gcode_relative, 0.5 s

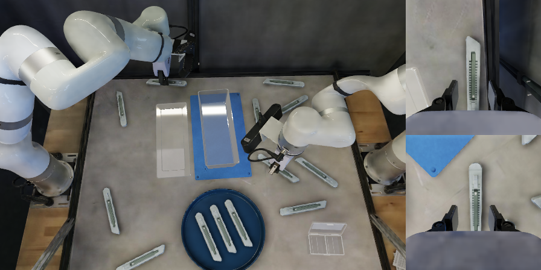R 8 -185 59, 0 0 -100, 77 -64 0, 45. L 369 185 41, 0 0 -100, 99 -11 0, 46. Camera -323 60 978, 43 -1 -90, -3 -100 -1

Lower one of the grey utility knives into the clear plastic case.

T1 G91 G1 X-1.1 Y-3.5 Z-1.1 A-0.1 B0.1 C0.7 S43.5
T2 G91 G1 X0.0 Y0.0 Z0.0 A0.0 B0.0 C0.0 S44.4
